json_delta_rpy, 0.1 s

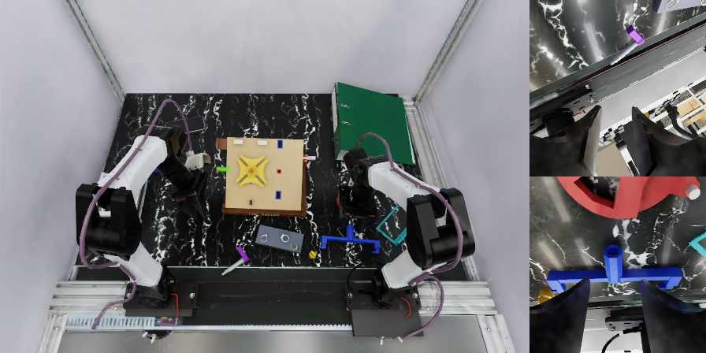R 203 -246 51, -2 -2 -100, -9 -100 2, 52. L 195 196 151, -25 -44 -86, -5 -88 47, 32. Camera -178 10 968, 51 1 -86, 0 -100 -1

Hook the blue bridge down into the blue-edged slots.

{"right": {"position": {"x": -1.0, "y": 0.6, "z": -2.4}, "rotation": {"roll": 0.3, "pitch": 0.1, "yaw": 0.0}, "grip": 0.61}, "left": {"position": {"x": -0.4, "y": -0.4, "z": 0.2}, "grip": 0.39}}
